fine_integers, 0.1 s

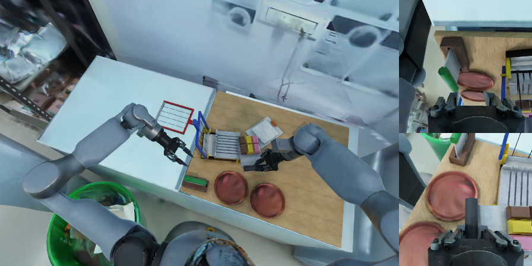R 429 -92 134, -20 35 -92, 92 39 -5, 24. L 357 192 155, -18 -79 -58, 98 -11 -15, 47. Camera 104 57 1068, 39 14 -91, 33 -95 0
42921,-9199,13410,-15352,-22961,-2575,2397,35742,19210,15502,17457,16756,-10360,4735

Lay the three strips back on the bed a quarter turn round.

42452,-5622,14189,-15889,-22753,-2874,0,34242,18241,15837,18409,17552,-8904,4890
